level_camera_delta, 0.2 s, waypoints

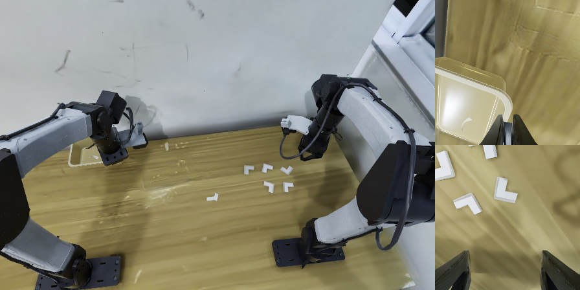R 307 590 373, 0 100 -2, 45 2 89, 55. L -275 651 369, -10 98 17, 48 20 -86, 8. Camera 729, 5 84 54, 100 -6 0

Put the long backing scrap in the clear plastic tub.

R500500500500500500501 L433492516505537504496
